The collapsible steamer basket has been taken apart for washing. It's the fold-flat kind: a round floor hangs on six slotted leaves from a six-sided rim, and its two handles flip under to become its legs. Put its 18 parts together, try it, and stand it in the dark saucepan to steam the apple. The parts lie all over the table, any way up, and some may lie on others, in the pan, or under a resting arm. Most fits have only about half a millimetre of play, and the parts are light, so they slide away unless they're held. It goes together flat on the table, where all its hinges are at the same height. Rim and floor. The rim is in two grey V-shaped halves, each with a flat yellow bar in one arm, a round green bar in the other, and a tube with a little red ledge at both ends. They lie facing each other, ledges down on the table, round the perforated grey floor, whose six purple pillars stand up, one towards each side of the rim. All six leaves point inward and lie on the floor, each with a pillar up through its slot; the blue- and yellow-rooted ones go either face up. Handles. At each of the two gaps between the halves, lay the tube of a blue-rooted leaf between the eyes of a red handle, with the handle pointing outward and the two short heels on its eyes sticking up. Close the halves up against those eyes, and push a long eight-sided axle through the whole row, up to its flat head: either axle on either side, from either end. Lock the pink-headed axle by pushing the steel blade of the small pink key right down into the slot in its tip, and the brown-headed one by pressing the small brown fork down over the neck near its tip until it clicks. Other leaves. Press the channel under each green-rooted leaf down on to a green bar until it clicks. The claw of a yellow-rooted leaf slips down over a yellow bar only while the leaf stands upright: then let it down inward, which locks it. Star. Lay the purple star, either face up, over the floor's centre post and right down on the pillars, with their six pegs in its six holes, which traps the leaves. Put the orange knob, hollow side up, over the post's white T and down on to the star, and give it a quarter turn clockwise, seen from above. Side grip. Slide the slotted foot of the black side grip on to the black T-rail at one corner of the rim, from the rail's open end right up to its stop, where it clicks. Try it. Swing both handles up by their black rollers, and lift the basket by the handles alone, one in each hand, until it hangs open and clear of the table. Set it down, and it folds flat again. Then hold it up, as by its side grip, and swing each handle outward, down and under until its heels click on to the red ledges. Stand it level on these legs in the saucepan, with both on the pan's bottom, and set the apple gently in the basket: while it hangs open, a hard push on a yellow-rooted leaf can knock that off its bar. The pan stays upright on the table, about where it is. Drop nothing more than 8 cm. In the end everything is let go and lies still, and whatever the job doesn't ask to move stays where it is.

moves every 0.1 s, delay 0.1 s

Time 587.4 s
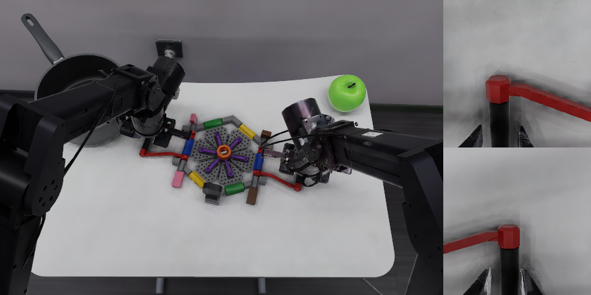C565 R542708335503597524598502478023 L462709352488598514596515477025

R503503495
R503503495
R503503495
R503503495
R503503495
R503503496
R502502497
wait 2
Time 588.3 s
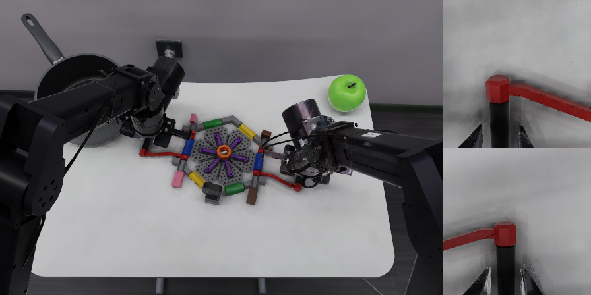C565 R543709334504597523598501478023 L462709352488598514596515477025

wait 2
R501494498 L500493499
R500487496 L500486498
R504476495500501501500 L505482496499505498500
R509470494500502502500 L510481495499510497500
R513469489499504503500 L513485492498514496500
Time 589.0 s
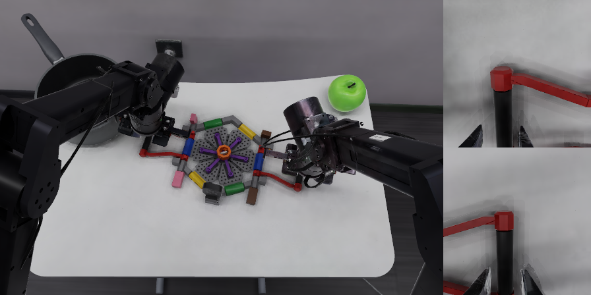C565 R544701332504597524597502478023 L463705351490599513595513473025

R516470485498505503500 L514489490498516496500
R515473483498504503500 L512491490498515496500
R515475481498504503500 L513492490498515496508
R516476479498505504500 L514492491498516495508
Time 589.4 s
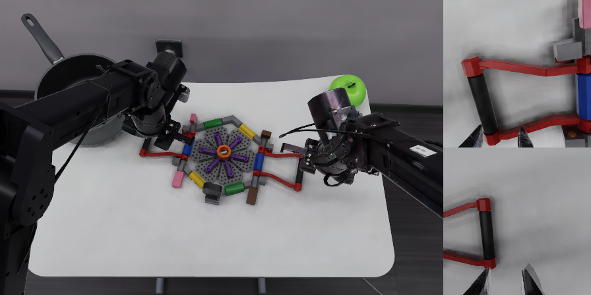C565 R550689327503597523596504472023 L468702348497599512590508456028

R515477479498505504500 L513492491498515495500
R515479476498505504500 L513492490499515495500
R514480473498505504500 L513492489499516495500
R514481474498505504500 L514492490499515495500
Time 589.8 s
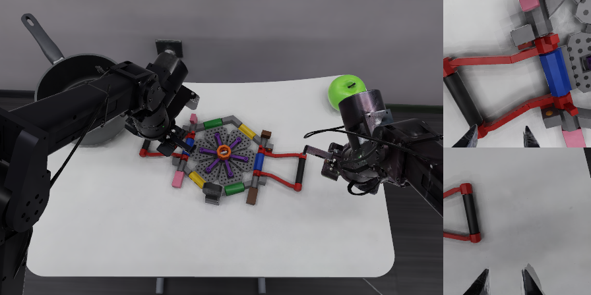C565 R557680319501598522594507465023 L471700344504600509580502440032

R513486471498506505500 L514492490499515494500
R513491467498506505500 L514492489500516494500
R510494469498505505500 L513492490500515495500
R504497484499503503500 L515492489500517494500
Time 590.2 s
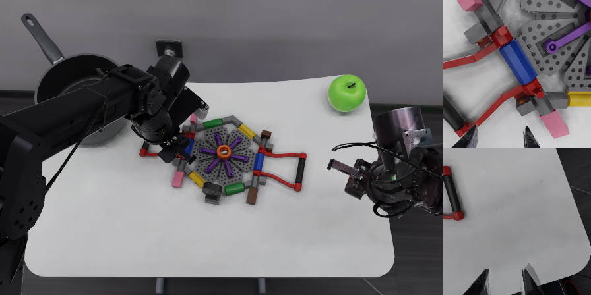C565 R563675308498598521590510458023 L476698341511599507568497427032

R499499495 L516491487500520493500
R498500500 L517490485501522492500
R498500500 L518490484501522491500
R498500500 L518490484501522491500
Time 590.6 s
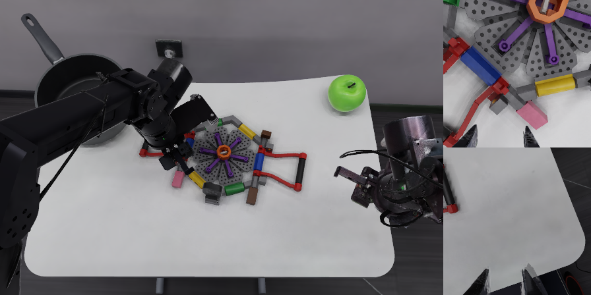C565 R564675306498598521590511457023 L481696335520598503548493413032

R498500500 L517490483502522491500
R498500500 L517490483502522490500
L517489484503522490500
L517490484503522490500
